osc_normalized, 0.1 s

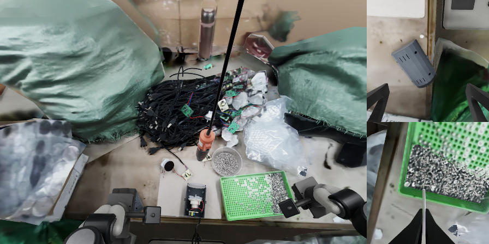R 375 -362 90, 0 0 -100, 93 38 0, 3. L 309 184 153, 1 1 -100, -100 -2 -1, 89. Camera 296 8 788, 46 3 -89, 3 -100 -2

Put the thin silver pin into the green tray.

[-0.002, 0.013, -0.006, 0.006, 0.001, 0.003, 0.97, 0.000, 0.000, 0.000, 0.000, 0.000, 0.000, -0.98]
